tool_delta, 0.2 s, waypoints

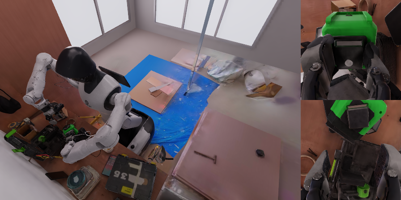R -726 990 634, 48 83 -29, -18 -23 -96, 66. L -618 1056 555, -39 41 82, 34 90 -29, 38. Camera 1278, 0 76 65, 100 0 0

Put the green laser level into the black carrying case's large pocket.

R506497501499502498501 L497495504503503505462
